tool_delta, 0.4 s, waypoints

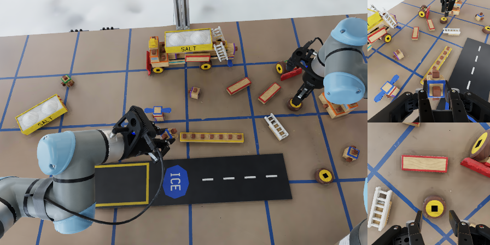R 364 749 408, 0 100 -1, 68 0 73, 51. L -83 634 231, 58 73 36, 52 1 -85, 32. Camera 807, -5 92 40, 100 6 0

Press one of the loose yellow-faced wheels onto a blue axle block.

R500500545499500501525 L500500500500500500468
